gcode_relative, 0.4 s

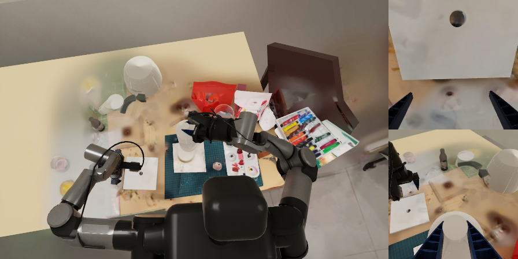R 406 91 295, 30 76 -58, 93 -37 0, 29. L 287 426 48, 0 0 -100, -100 7 0, 101. Camera 48 58 1303, 32 0 -95, -5 -100 -1

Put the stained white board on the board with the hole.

T1 G91 G1 X87.8 Y21.1 Z-8.3 A0.0 B0.1 C-9.6 S12.1
